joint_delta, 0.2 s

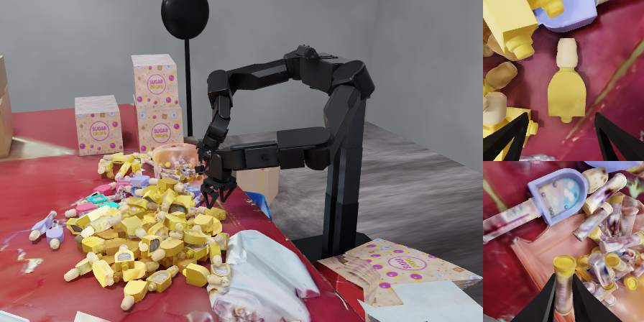R joints -76 16 105 -84 -58 -14 74, 500 -49 80, 35 -16 -92, 84 -39 39, 16. L joints 58 -37 -67 65 60 -32 -70, 533 241 65, 12 -14 -98, -84 -55 -2, 71. Camera 995 1745 787, -32 -88 -34, -94 35 0

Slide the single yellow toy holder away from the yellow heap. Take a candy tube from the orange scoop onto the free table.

R500500500500500500500492 L483527489470482505522501
